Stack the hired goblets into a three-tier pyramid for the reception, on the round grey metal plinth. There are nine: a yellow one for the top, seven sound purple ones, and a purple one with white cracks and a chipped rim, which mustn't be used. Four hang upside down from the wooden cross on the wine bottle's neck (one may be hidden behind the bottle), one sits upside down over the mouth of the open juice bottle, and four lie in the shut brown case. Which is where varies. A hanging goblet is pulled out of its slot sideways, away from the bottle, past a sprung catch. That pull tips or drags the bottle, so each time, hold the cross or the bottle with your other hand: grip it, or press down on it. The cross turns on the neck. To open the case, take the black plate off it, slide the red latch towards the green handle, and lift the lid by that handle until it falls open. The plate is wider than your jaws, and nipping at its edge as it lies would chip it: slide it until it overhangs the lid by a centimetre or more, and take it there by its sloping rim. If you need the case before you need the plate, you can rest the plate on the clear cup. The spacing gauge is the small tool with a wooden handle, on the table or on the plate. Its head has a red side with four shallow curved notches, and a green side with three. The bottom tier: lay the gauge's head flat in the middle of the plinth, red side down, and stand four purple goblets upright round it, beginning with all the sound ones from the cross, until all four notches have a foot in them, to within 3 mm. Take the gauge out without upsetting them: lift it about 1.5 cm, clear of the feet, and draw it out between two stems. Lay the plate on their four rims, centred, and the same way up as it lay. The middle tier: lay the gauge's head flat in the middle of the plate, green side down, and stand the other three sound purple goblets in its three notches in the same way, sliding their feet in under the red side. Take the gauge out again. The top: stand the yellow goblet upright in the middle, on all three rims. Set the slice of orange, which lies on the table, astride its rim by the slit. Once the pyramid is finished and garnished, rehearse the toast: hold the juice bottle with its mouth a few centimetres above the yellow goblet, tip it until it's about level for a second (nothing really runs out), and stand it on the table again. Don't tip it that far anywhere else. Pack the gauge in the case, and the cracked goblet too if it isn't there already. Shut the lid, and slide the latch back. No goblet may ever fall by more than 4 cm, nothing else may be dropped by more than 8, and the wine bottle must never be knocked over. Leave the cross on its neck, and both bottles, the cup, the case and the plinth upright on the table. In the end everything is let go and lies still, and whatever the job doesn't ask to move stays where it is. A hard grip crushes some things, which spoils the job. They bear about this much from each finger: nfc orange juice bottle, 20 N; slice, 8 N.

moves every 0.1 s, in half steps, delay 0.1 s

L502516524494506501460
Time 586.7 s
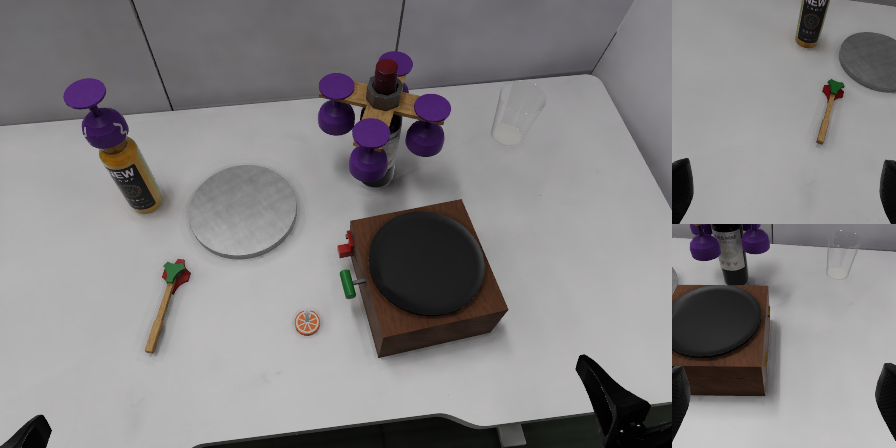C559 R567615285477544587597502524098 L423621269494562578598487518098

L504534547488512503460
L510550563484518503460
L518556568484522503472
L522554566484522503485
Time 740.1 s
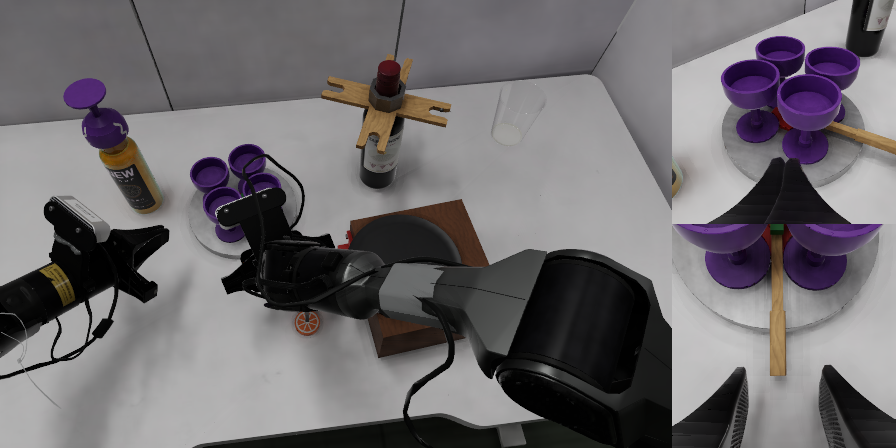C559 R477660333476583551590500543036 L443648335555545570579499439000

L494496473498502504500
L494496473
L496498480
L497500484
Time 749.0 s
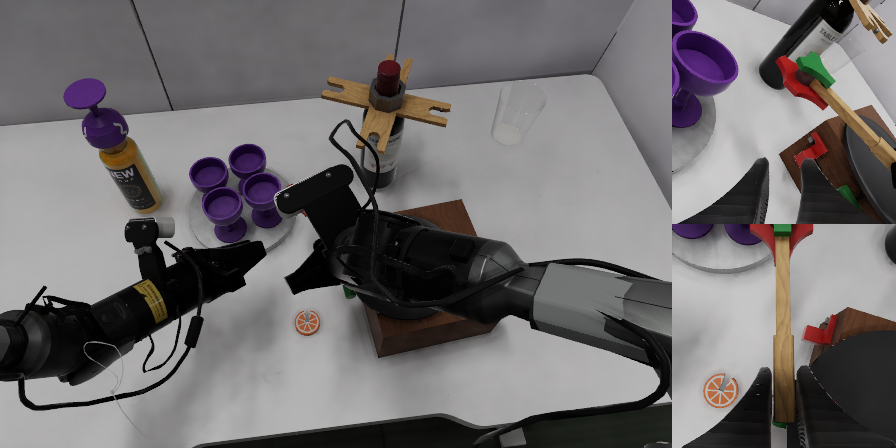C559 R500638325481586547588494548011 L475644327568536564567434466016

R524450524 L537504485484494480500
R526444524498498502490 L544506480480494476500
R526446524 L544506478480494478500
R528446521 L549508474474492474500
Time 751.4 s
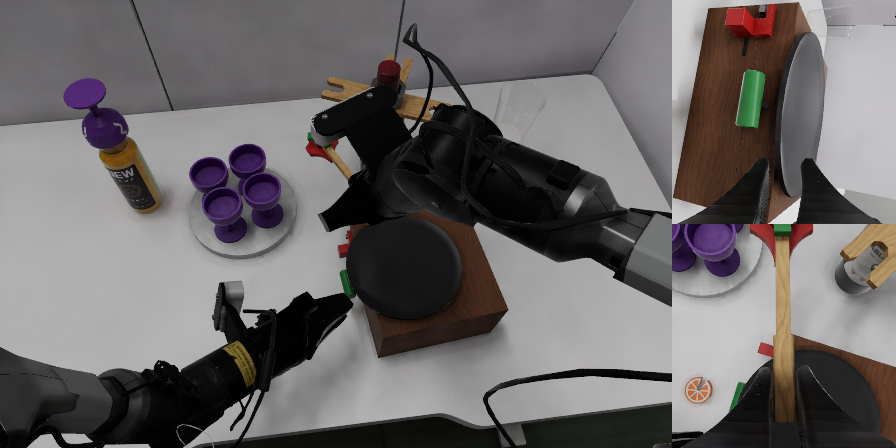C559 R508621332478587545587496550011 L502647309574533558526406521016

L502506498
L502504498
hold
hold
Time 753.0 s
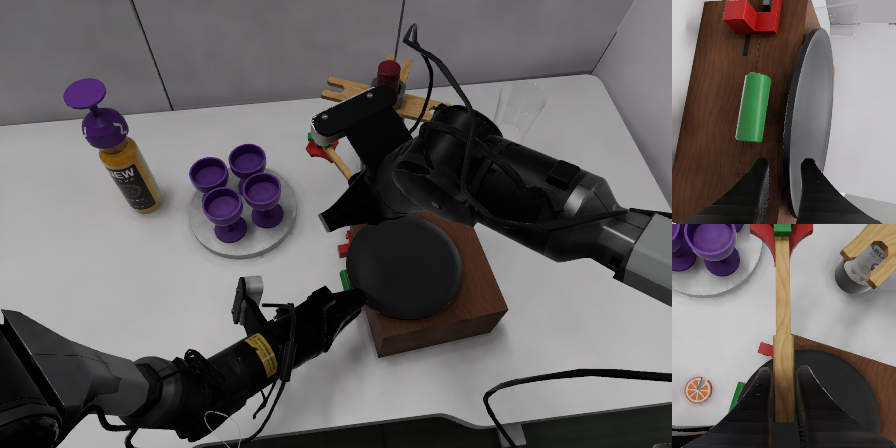C559 R508621331478587545587496550011 L507650312574533558526406521016

L517504516
L515504513
L511502509
L507500507
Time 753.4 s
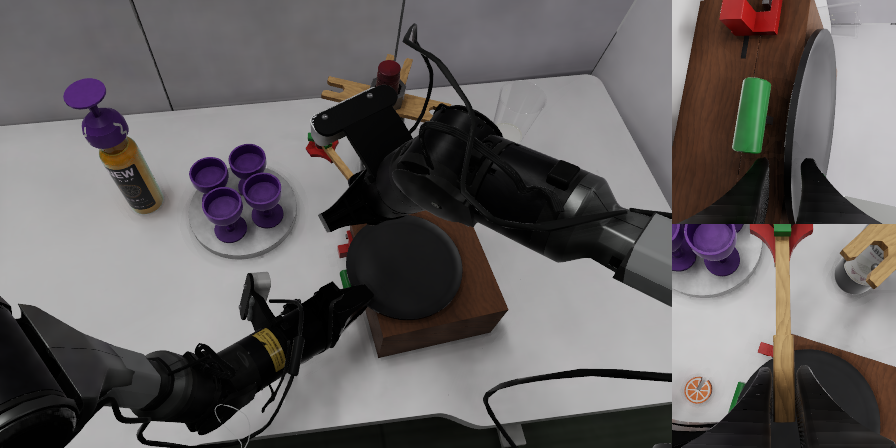C559 R508621331478587545587496550011 L509651314574533558526406521016

L505498507
L505498507
L506498505
L504498504
L504498504502500500483
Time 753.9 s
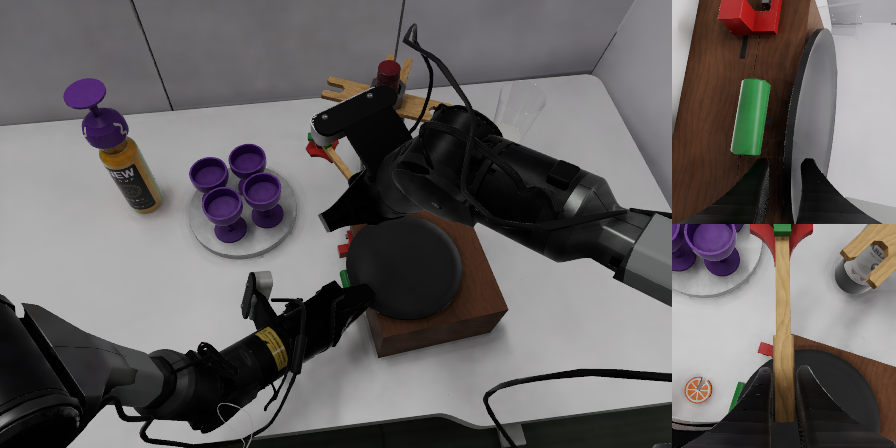C559 R508621331478587545587496550011 L509652314574533558526406521016

L502498502502500500483
L500498502502500500495
hold
hold
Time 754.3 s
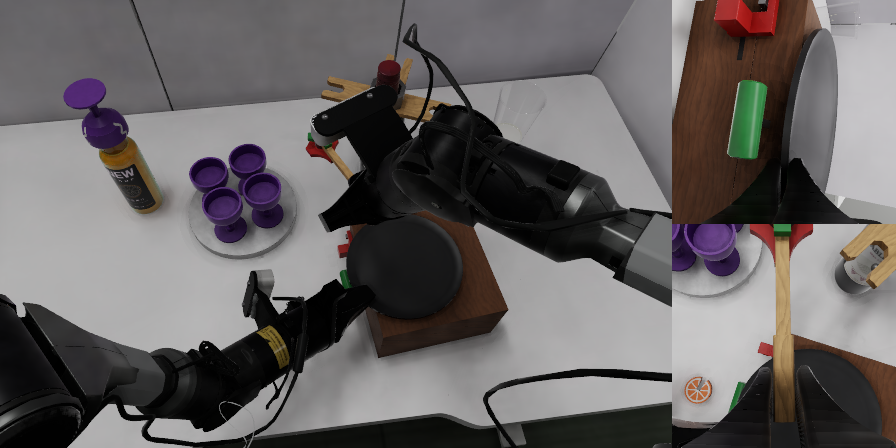C559 R508621331478587545587496550011 L510651315574533558526406521004

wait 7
L500478500
L500456502
L492448521502488496497
L486446541505478492497
L476452562507466491497
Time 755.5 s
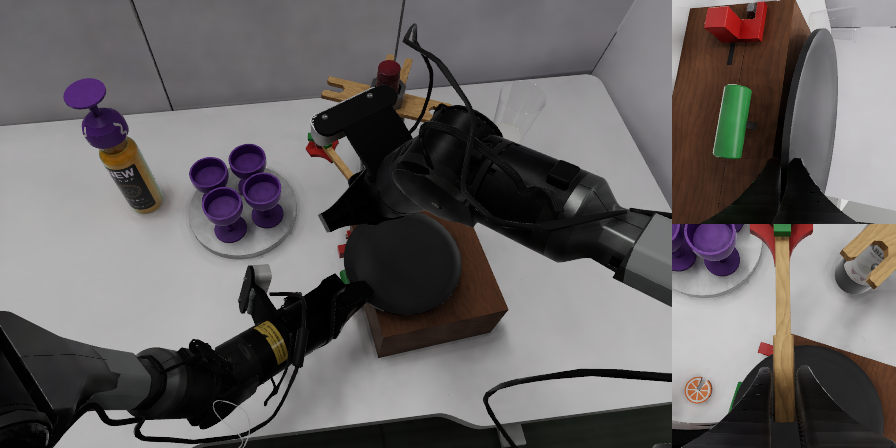C559 R508621331478587545587496550011 L508648316572535560527406522004

L467456575509460489497
L459462577509456489497
L453466576509456489497
L447472572509454491497
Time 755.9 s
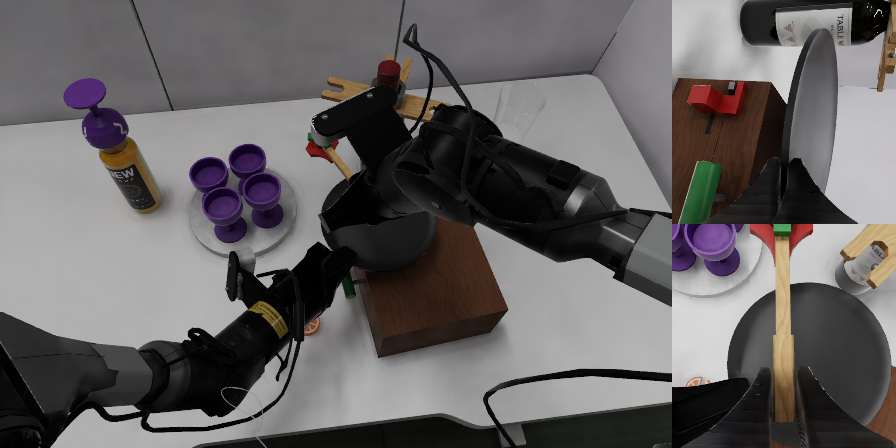C559 R508621331478587545587496550011 L503644327559531575519405524004

L444476567509452493497
L436480562507452495497
L432484558507452495497
L431488550504452496497
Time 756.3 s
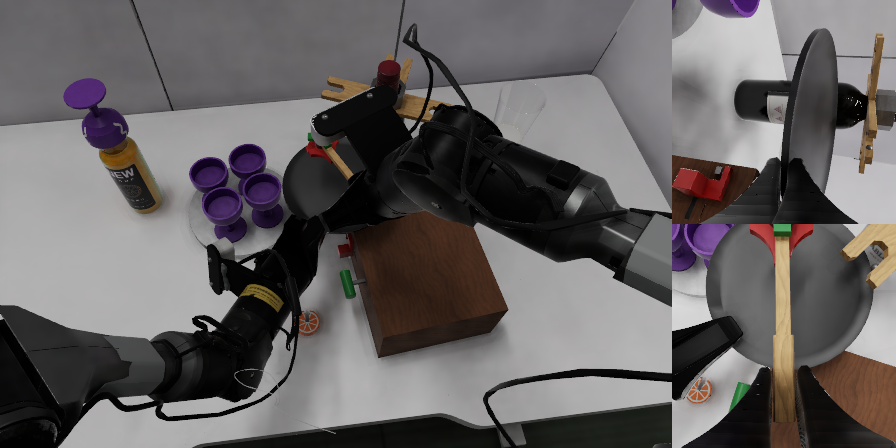C559 R508621331478587545587496550011 L493643337537528588510404526004

L430490544502452496497
L426494535500452498497
L427498530500454498497
L450496520502468498497
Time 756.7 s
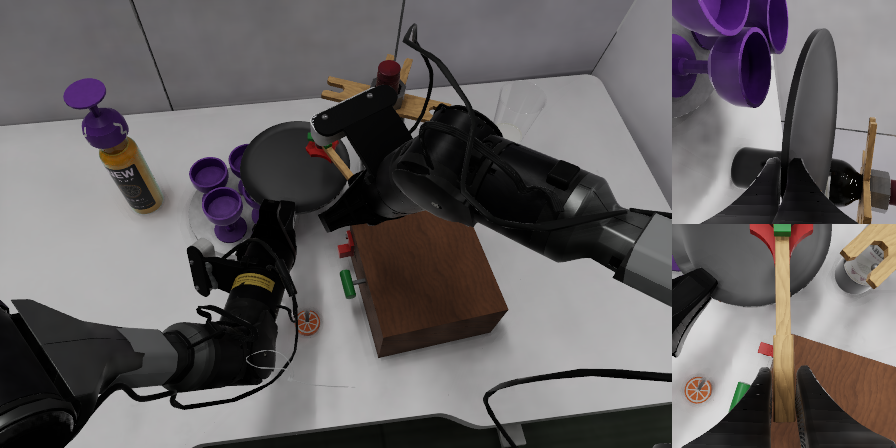C559 R508621331478587545587496550011 L483643342517529594504404528004

L455496514500472498497
L459498510500472500497
L459498510500472500497
L467496509500478500497
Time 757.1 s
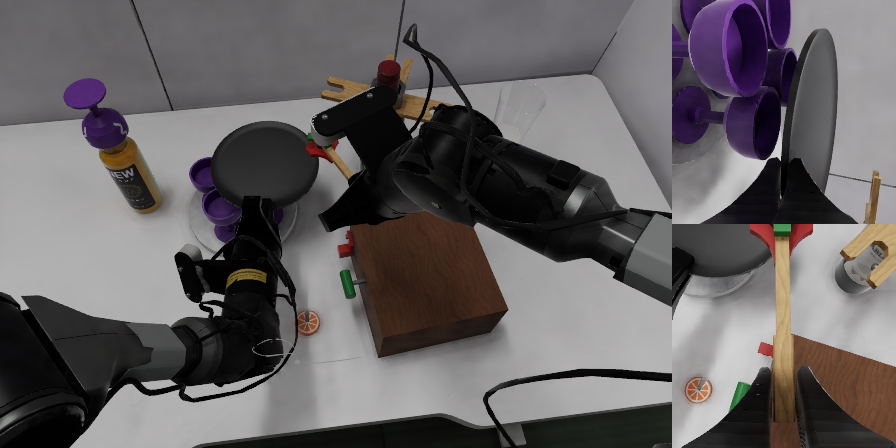C559 R508621331478587545587496550011 L474645344498531595498405531004

L473496506500484500497
L478496504502486500497
L480496504502486500497
L480496504502486498497
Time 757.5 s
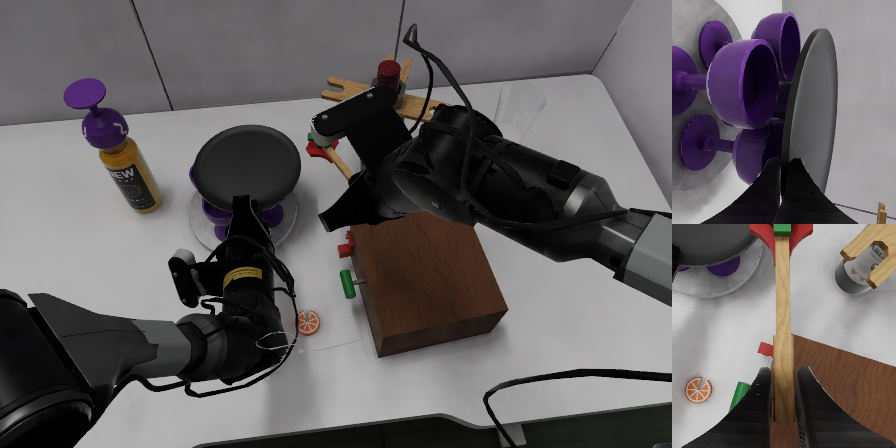C559 R508621331478587545587496550011 L470646344489533594496406533004

L480494504500486498497
L480496502500486500497
L484494505502490500497
L489492505504494500497
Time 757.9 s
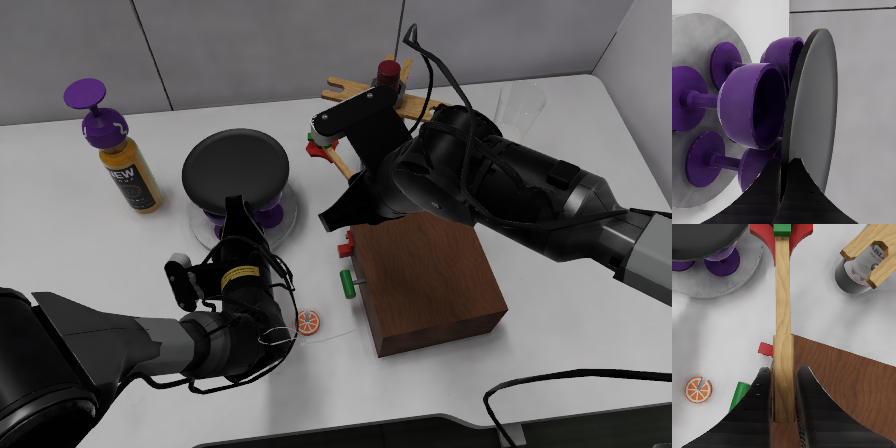C559 R508621331478587545587496550011 L467647344482535592493406534004

L495490506
L497490506
L497490506
L497490506
